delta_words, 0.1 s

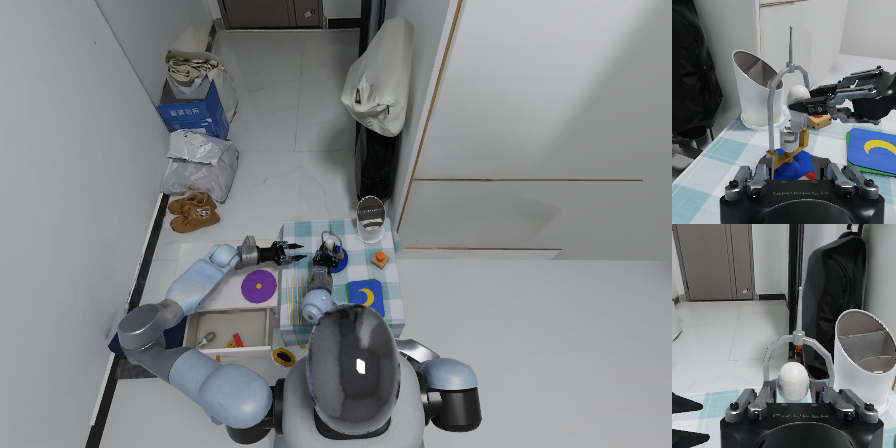R -44 1158 651, 11 34 93, 99 0 -12, 35. L -145 1176 628, 83 45 32, 36 -1 -93, 42. Camera 1327, -1 84 54, 100 2 0

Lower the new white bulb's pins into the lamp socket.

R right 4 down 2 away 7 tipaway 0 close 35 L right 0 open 1
